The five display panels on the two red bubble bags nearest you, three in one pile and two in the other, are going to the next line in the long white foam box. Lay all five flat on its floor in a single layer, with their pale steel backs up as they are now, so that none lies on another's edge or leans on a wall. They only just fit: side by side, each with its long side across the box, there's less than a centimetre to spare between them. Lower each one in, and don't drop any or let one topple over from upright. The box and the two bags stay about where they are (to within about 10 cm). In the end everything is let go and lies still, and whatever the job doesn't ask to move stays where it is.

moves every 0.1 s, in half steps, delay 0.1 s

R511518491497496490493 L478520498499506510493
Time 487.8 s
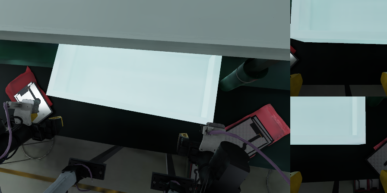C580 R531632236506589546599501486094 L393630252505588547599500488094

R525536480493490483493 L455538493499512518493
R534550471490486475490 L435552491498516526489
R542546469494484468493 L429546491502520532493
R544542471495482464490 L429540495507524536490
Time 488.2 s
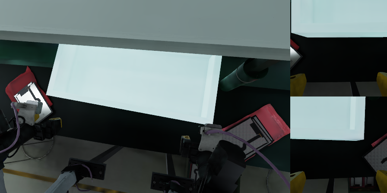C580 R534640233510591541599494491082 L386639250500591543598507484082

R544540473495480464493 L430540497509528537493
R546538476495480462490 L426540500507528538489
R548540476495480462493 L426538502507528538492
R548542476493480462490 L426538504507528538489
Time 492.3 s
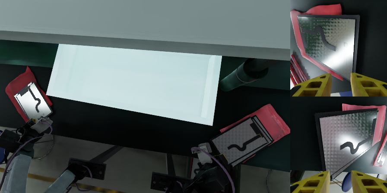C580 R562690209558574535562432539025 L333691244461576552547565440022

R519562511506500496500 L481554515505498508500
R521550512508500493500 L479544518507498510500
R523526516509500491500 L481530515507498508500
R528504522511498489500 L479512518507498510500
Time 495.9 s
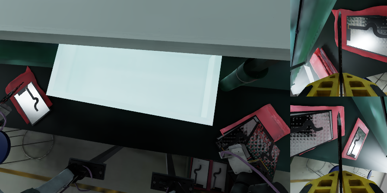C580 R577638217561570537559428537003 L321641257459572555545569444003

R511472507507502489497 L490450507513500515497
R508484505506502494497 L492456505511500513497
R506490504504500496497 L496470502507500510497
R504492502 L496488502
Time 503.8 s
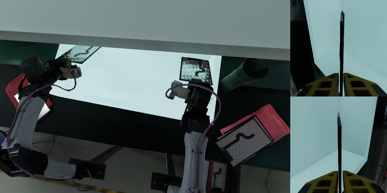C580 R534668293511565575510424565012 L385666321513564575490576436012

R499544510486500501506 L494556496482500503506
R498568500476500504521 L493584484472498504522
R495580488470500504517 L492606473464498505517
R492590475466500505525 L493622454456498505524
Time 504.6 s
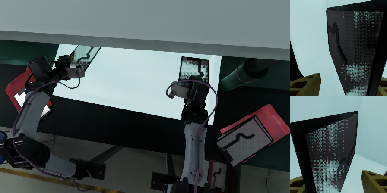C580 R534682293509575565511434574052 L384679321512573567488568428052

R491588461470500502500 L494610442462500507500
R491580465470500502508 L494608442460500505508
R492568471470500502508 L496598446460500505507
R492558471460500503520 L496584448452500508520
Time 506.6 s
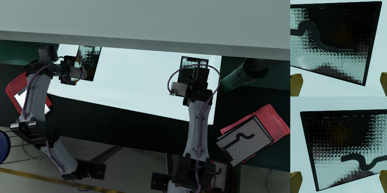C580 R533693286504597523515477596093 L381690313503597525485525404093

R495506480492500501500 L502520472486500499500
R497502490 L503512482492500499500
R498502494 L502502494
hold
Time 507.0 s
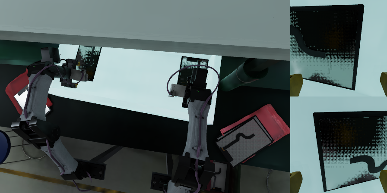C580 R533693284504598519515480597093 L382693310503598519484519403093

hold
hold
hold
hold
L500496502
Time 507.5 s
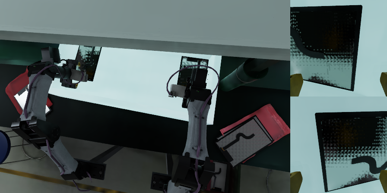C580 R533694283503598519515481597093 L382693310503598518484519403093

R500496502 L500496502
R500496504 L500496504
R500494504 L500494504
R500496504 L500494504
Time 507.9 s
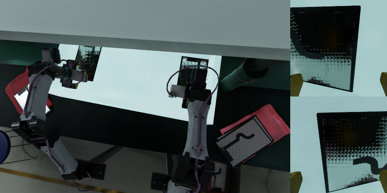C580 R533694283503598519515481597093 L382694309503598518484518403093

R500496502 L500494504
R500468498 L500468500
R500442494 L500440498
R497426486 L498424494
R497414484 L497422484
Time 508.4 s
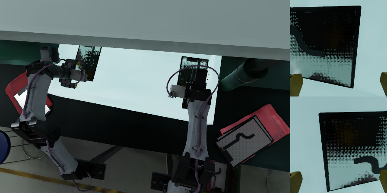C580 R533691282503598518515482597093 L382688310503598520484520403093

R496428474 L495448466
R494450468 L495458460
R493472462 L495462458
R493488454 L491470459
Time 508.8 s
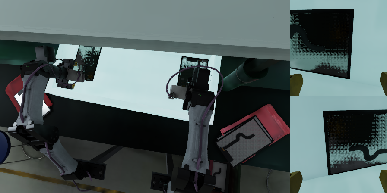C580 R532683279504598520515479597093 L382685305503599517484517403093

R492492452 L487474459
R492490452 L483476455
R490488449 L480478451
R489494437 L478484442
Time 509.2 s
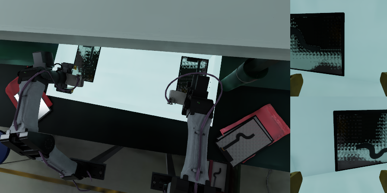C580 R531682274504597524514476596093 L382683301504598521483522404093

R489502429490500503500 L477490436
R488506427486500503500 L477494432492498501500
R489512437484500503500 L480498441490498501500
R489518435480500505500 L482504441486498501500
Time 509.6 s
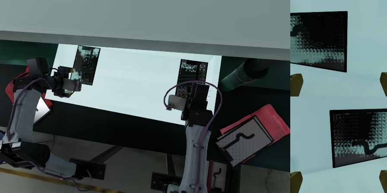C580 R530679270505596528514471595093 L381680296504597526483526405093

R489522435478500506500 L481508439486498501500
R489522435476500506500 L484510441484498501500
R489526433474500506500 L483512439480498502500
R489528435474500506500 L484516441478498502500
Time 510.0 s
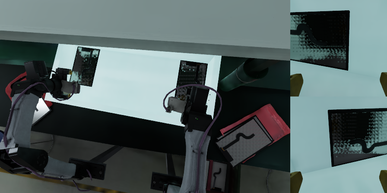C580 R530678269506595531514469594093 L380679295504596529483529406093

R489524437474500506500 L484512445478498502500
R489522439472500506500 L484508445478498502500
R492512440470500506500 L486498449478498502500
R492502442470500506500 L486488451478498502500
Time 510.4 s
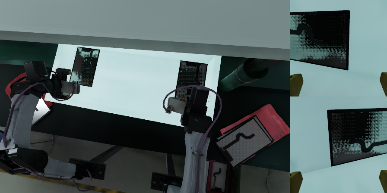C580 R530678268506595532514468594093 L380679294504596529483529406093

R492504444472500506500 L486490451478498502500
R492504452476500506500 L487492459482498501500
R495506462480500505500 L487496467486498501500
R495506464480500503500 L488496469486498501500
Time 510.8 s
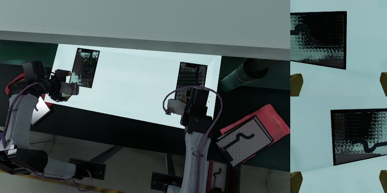C580 R529677266505596527515472595093 L380678292504597525483525405093

R495508464482500503500 L488496471488498501500
R495508466482500503500 L488496471488498501500
R496508472484500503500 L488498473488498501500
R496508474486500503500 L490500477490498503500
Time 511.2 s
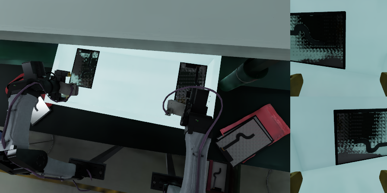C580 R529677264504597524515476596093 L380677291505597523484523404093

R499510482490500503500 L493500483492500503500
R499510488492500503500 L497504488
R497510488494500502500 L497504490
R497510490494498502500 L497504492
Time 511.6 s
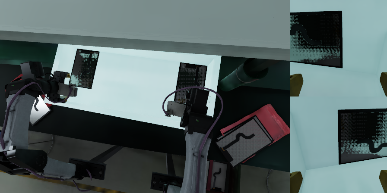C580 R529677263504597522515478596093 L379677289505598521483521404093

R497510490 L497504492
R497510490 L497504492
R497510490 L497504492
R497510490 L497504492
R497510490 L498504494
R497510490 L498504494
R497510490 L498504494
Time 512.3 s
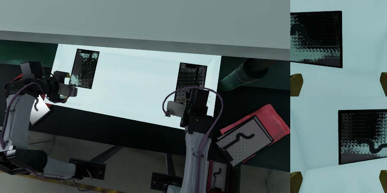C580 R529677263504597522514478596093 L379677289505598521483521404093

R497510490 L498504494
R497510490 L498504494
R503520518486502503500 L501514514490500503500
R509530543478504504500 L507522534482500503500
R509550545472504504500 L509548539474500504500
R509564543480504502500 L516568549478502502500
R500500500500500500500 L500500500500500500500
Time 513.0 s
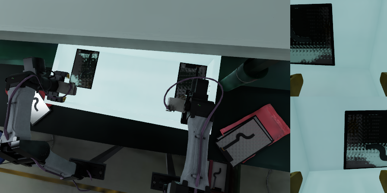C580 R529681264500600506515494599093 L376679288499600504483504401092

R500500500 L500500500500500500500
R500496502508500497500 L504502504
R500500504 L509506511
R500500504 L509508517502500494500
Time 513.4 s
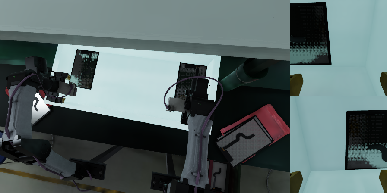C580 R529681264500600504514496599093 L376679287497600503483503401092

R500500504 L509508517502500494500
R500500506 L511508517504500494500
R502500504 L512510521506500494500
R502500506 L512510521506500494500
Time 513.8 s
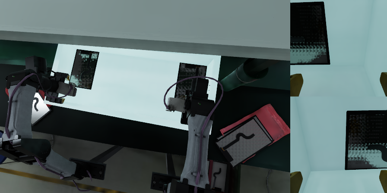C580 R529681264500600504514496599093 L376678286496600502483501401092

R500500506 L509510519506500494500
R500500506 L509508519506500496500
R500500504 L509508519508500495500
R502500504 L509508519508500495500
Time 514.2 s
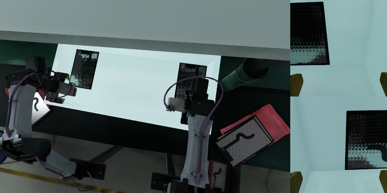C580 R529681264500600504514496599093 L376678286497600501483500401092

R505490514506502498500 L510498529511502489500
R506480524508504497500 L511484537513502485500
R509480533510504497500 L510480553515502489500
R509478543514504495500 L511474561516502493500
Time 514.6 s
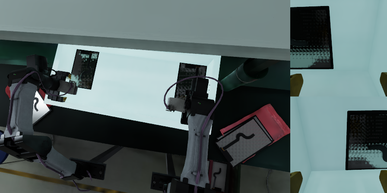C580 R529681263499600501514499599093 L377681290503600503484503401092

R512486553518504495500 L510480551514502497500
R513490561522504494500 L511492537510502499500
R513504561522504494500 L509508517
R513512561524504494500 L509510513504502502500
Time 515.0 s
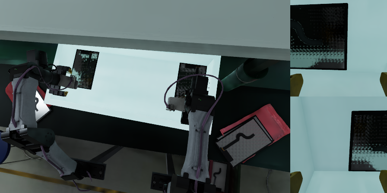C580 R529682263499600498514503599093 L377683296504600504484505401092

R513520561524504494500 L509510513506502502500
R513520561524504494500 L509504513506502502500
R512528559522504494500 L507504512506500504500
R512532557522504494500 L507502510506500504500
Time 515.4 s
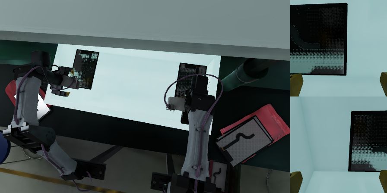C580 R529682263499600498514502599093 L377686296505600503484504401092

R510538555522504494500 L507502508506500504500
R512544553520504495500 L505500508506500504500
R510550551518504495500 L505498510506500504500
R510554551518504495500 L503496510508500503500
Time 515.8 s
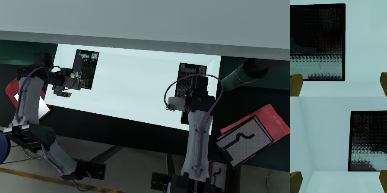C580 R529682263499600499514502599093 L377690295505600502484503401092

R510554549516504495500 L503492510508500503500
R512552549516504495500 L503488510508500503500
R512552549516504495500 L503480514508500505500
R512552549516504495500 L503478514508500503500
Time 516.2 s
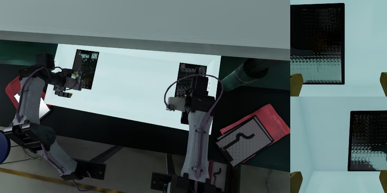C580 R529682263499600499514501599093 L377691295505600501484502401092

R510552549516504495500 L503478512508500503500
R510552549516504495500 L503478512508500503500
R510552549516504495500 L501480510508500503500
R512552549516504495500 L499480508506500504500
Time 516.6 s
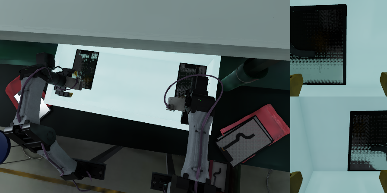C580 R529682263499600499514501599093 L378691296505600502483503401093

R512552549516504495500 L496480504506500504500
R512552549516504495500 L496480502
R510552549516504495500 L496482502
R510552549514504495500 L498486502
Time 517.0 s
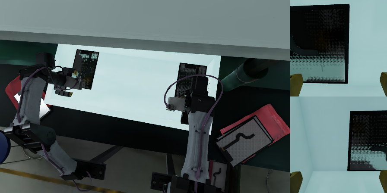C580 R529682263499600500514501599093 L378689296504600505483505402093

R512552549514504495500 L500496500
R512552549514504495500 L500502498
R512554547514504495500 L500504498
R510554547514504495500 L500504498
R510554547514504495500
R510554549514504495500
R512552549514504495500
R512554549514504495500
R512554547514504495500
R512554547514504495500
R500500500500500500500 L500500500
hold
R500502504
R500504504
R500504504 L497500482498500502500
R500504504 L495500466496500504500
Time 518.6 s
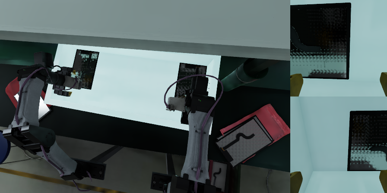C580 R529682263499600500514501599093 L378689296503600505483506402093

R500504504 L492498452496500504500
R500504504 L488490453
R500504504 L487490459502500504500
R500504504 L485496461
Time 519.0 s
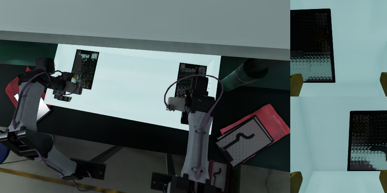C580 R529682263499600499514501599093 L378688290502600505483505402093

R500504506 L482502447
R500504506 L481508433488500501500
R501502508 L482514427484500501500
R503504510 L482516423482502499500
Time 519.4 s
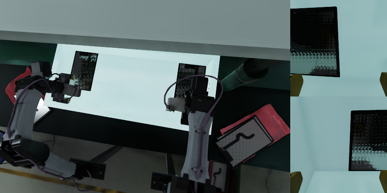C580 R528682262499600498514502599093 L377686287501599512484512402092

R503502512 L484520421480502500500
R503502514 L484522419476502500500
R503502514506502498500 L486526423474502500500
R503502516506502498500 L486528427472502500500
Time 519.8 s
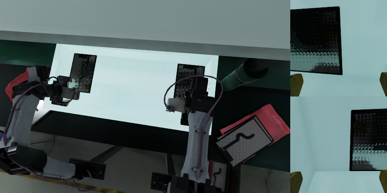C580 R528682262498600497514503599093 L377685285501599515484515402092

R503502516506502498500 L489530431472502500500
R505502516506502498500 L489530431470502498500
R505502516506502498500 L490528445472502498500
R505502516506502498500 L493524456472502498500
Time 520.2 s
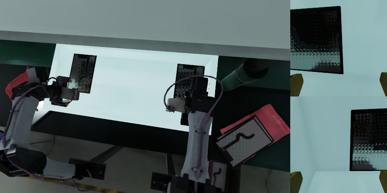C580 R528682262498600497514503599093 L376685285501599516484516403092

R503502516506502498500 L493522466472502498500
R503502516506500498500 L494520474474502498500
R503500514506500498500 L494520476478502500500
R505498510 L495514482484502499500
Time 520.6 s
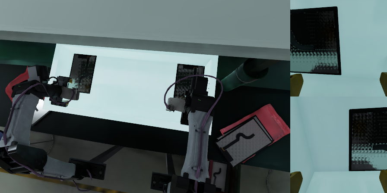C580 R529683263499600498515502599093 L376685284501599511484511402092

R502490504 L497512488486502499500
R502482502 L498510494488502499500
R500484500 L498510500490502499500
R502484500 L499510508492502499500
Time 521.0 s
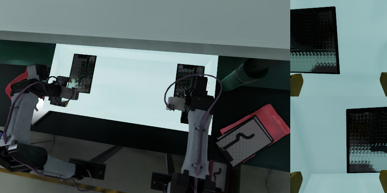C580 R529684263499600498515502599093 L376684284501600509484509402092

R500484500 L499512508494502500500
R500484500 L498516504494502500500
R500484500 L498518498494502498500
R500486500 L498518498494502498500
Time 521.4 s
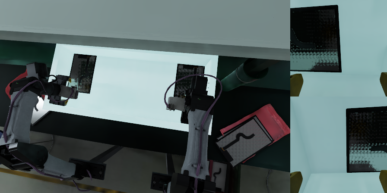C580 R529684263499600499515501599093 L376683285501600509484509402092

R500490500 L498518498494502498500
R500494500 L500514500
L500508500
hold
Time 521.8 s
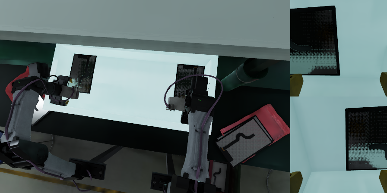C580 R529682263500600500515500599093 L376686284501600506484506401092

hold
hold
hold
R500466504508508495493 L500458506506492502495
R501428508515518491493 L501416510514482503495
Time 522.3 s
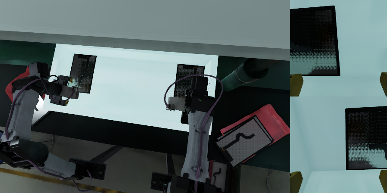C580 R529682263500600500515500599091 L376685285501600506483506402091

R508412497525528486487 L492394501523472506487
R511412483529534484491 L487388483529464508489
R525448456525534484489 L469410458531460510487
R538484443521534484493 L452438447531460510492
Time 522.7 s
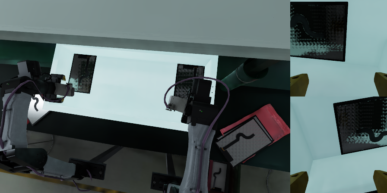C580 R531666261508599514527484595075 L375670285497598518495518402075

R552510440519532485490 L434472445529462508489
R562512445523532484493 L424488454529462508492
R566506451527532484490 L425490464531466510489
R563502453529530484493 L427484465535468511493
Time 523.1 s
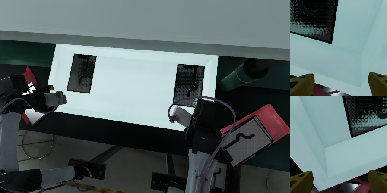C580 R537667247517597519540475588063 L365669272491597524512525404061

R561500455529528484490 L427478467537470511490
R563502455527528484493 L425478466537468513493
R563504453527528484490 L427478467537470511489
R563506453527528484493 L429484467537470511492
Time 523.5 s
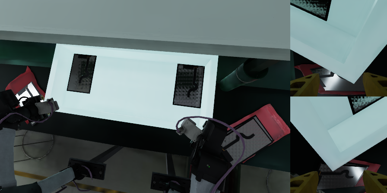C580 R545666236527592527550463578050 L354669264482593533524537410048

R563510451527526482490 L429488467537470511489
R563514453527526482493 L431494469539472511493
R563520455525522482491 L434498473537474511491
R561526457523520482494 L436502475537478511494
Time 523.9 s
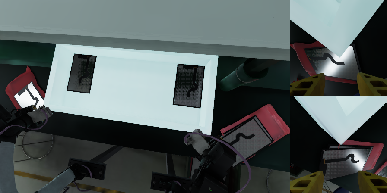C580 R554668224538587532558451565038 L343672254473588539536547419036

R559532459523516484492 L436508477535480511492
R557538464523512484495 L436512477535482511495
R552538472523508484493 L443514482533486512492
R545532483521504484495 L449508490531488514495
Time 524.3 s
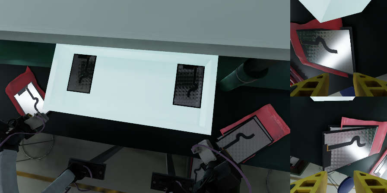C580 R560674214546583532563444554030 L335677247467585542545553428027

R540524493519502487500 L458500497529492514500
R531510506517498489500 L468488506525496514500
R527508508515498489495 L472486506521498514495
R525510506513498489495 L476490506519498513495
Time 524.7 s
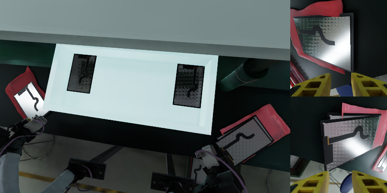C580 R565678209551579534563439548025 L329681244463580547547560435022

R522514500513500491500 L478496500517496511500
R522512500512500493500 L480496500517496509500
R520510502512500493500 L482496501515498509500
R518508505511498491500 L482498501515498507500
